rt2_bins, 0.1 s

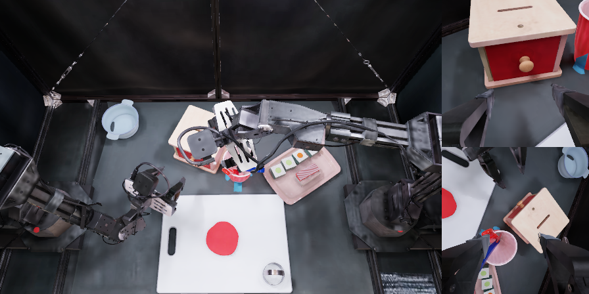R 103 -8 272, 17 39 -90, 87 37 32, 59. L 99 130 96, 80 -49 -35, -53 -85 -1, 59. Camera -230 -25 937, 45 2 -89, 0 -100 -2

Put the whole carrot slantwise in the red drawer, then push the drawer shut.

1 128 128 128 128 128 128 0 128 128 128 128 128 128 0
